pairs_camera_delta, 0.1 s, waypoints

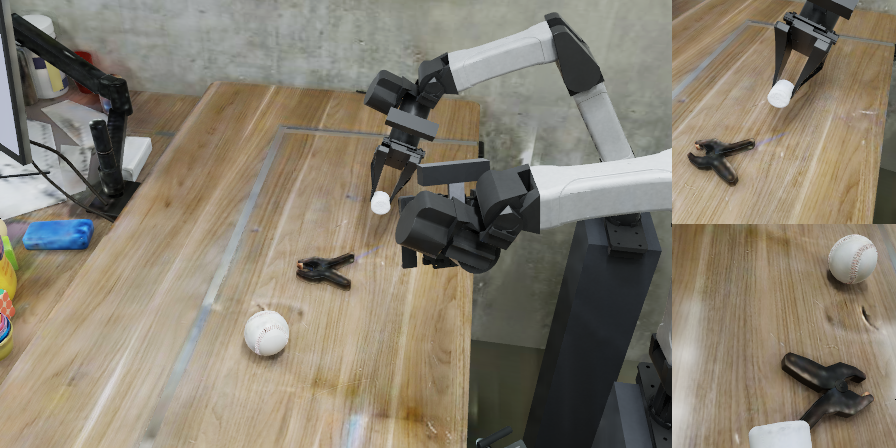R 86 -48 1378, -34 91 -22, -94 -35 0, 29. L 142 35 1079, -18 -21 96, 98 -11 16, 74. Camera 903, 0 -80 -60

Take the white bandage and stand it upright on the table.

R: position x=+57 y=+6 z=-83 rotation rx=-21.1 ry=+4.9 rz=+2.4 grip=-10 | L: position x=+0 y=+0 z=+0 rotation rx=-0.2 ry=-0.1 rz=-0.3
